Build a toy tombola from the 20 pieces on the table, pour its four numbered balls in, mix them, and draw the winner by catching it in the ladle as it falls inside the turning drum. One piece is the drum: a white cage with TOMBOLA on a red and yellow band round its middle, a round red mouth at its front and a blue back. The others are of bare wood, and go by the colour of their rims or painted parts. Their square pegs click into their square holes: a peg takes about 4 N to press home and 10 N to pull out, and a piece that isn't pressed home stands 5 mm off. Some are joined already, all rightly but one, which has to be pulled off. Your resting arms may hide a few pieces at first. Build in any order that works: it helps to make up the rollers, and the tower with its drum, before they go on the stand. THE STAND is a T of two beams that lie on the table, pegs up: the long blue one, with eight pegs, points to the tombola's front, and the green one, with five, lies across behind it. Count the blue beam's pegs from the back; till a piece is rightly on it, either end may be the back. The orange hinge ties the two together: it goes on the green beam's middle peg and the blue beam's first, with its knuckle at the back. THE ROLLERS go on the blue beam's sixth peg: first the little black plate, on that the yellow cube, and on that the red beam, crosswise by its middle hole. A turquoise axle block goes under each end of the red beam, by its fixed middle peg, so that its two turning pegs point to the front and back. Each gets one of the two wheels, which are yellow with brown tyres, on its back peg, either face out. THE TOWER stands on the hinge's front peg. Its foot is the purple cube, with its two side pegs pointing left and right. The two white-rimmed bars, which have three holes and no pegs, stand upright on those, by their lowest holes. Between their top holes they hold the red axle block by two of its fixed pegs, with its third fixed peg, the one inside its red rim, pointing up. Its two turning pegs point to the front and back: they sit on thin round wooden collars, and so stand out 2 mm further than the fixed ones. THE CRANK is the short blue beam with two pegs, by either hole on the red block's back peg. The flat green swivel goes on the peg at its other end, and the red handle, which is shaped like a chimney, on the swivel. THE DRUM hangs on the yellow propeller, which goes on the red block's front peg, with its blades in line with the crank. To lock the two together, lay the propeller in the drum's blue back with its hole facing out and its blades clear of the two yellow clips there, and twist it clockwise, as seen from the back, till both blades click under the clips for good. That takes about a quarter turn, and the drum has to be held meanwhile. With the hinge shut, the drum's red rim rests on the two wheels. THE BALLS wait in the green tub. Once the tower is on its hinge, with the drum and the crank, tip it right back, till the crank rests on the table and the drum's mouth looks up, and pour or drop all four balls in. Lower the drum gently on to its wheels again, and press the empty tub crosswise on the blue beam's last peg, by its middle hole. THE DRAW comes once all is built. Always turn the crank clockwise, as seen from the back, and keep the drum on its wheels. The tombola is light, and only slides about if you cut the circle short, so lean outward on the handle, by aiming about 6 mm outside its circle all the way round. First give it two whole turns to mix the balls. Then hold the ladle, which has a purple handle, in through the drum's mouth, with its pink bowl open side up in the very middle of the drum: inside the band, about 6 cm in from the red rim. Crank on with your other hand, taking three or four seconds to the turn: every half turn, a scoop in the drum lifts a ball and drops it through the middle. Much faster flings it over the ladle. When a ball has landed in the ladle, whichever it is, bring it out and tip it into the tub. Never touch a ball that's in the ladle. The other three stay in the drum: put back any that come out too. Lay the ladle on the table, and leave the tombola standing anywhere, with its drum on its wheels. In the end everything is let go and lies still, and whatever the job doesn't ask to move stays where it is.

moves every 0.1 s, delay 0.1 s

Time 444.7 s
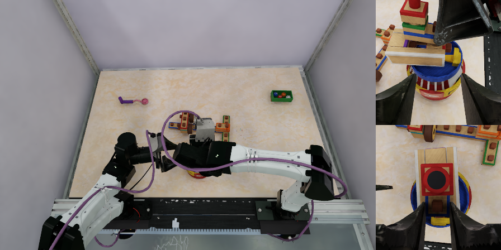C560 R502696335492566575600504507031 L486698331598512518519498402060

R504519492490500493490
R507520490493500495490
R509524488491500494490
R510524488491500494490
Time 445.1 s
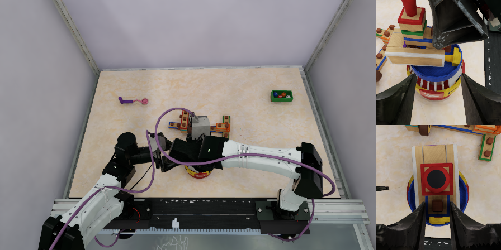C560 R501697335496570571600499507031 L486698331598512518519498402060

R510524488491500494490
R510524488491499493490
R510524488491499493490
R507515492494500496490
R505506495497501499490
R503502497498501500490
R502498499500501501490
R502499498
R502499498
R502499498
R502499498
R502499498
R502499498
R502499498
R502499498
R502499498
R502499498
R502499498
R501499498
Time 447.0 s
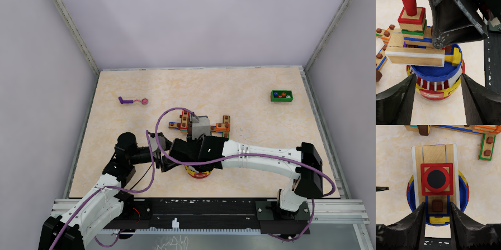C560 R501697335496570571600499506031 L486698331598512518519498402060

R501499499
R501500499500500500540 L498503495498502501500
R500500500500500500540 L495505491497503502500
R500498501501500500540 L488502489491504501500
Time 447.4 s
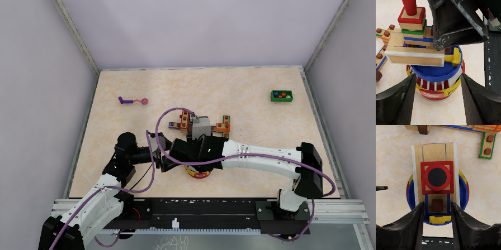C560 R502698335497571570600499506052 L486698331598512518519498402060

R498494503502500501528 L481498488486504501500
R497494503502500501524 L480487505474501500500
R496493504503500502514 L485474519465499498500
R494494506503499502500 L489470534459498497500
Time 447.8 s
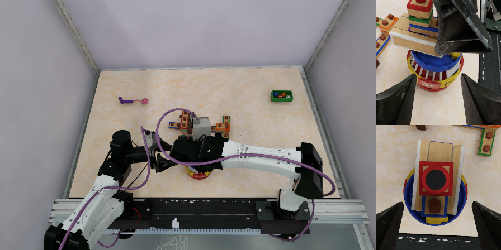C560 R502699334497572569600498506094 L481696332597515519521487403060

R493496507503499502500 L490477540455497496500
R492499509503498503500 L489483542455496494462
R491501510503498503500 L489486542456496493462
R492504512503497503500 L487488543458496491473
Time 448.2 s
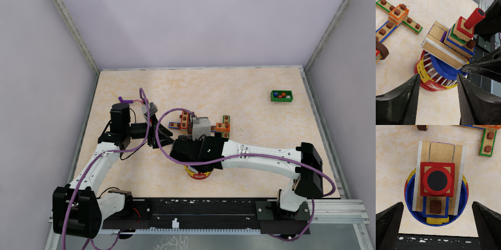C560 R502699335497572569600499506095 L478692349596522519528450418036

R492502512503497503500 L486490545459496490500
R492502512503497503500 L483496545459496489500
R491500512503497503500 L482499545459496488500
R491500512504496504500 L480503545461495487500
